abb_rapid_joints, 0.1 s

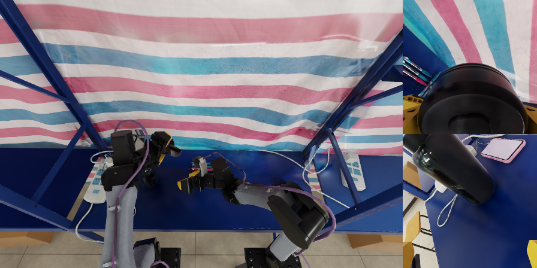R joints 39 97 42 29 -34 27, 277 114 127, 23 90 -37, 65 -42 -63, 93. L joints 11 63 64 -36 40 -58, 324 185 309, 74 -51 -45, 29 -36 89, 68. Camera -71 71 876, 62 -2 -78, 0 -100 3
T_ROB_R: MoveAbsJ [39.4,97.1,41.9,29.4,-33.6,27.4], vmax, fine, tool0;
T_ROB_R: g_MoveTo 92.6;
T_ROB_L: MoveAbsJ [10.8,63.4,64.1,-36.1,39.5,-58.0], vmax, fine, tool0;
T_ROB_L: g_MoveTo 68.2;

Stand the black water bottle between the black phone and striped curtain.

T_ROB_R: MoveAbsJ [50.7,111.3,42.4,54.2,-12.4,12.3], vmax, fine, tool0;
T_ROB_L: MoveAbsJ [11.2,70.5,74.4,-55.5,28.4,-72.0], vmax, fine, tool0;
T_ROB_L: g_MoveTo 55.9;
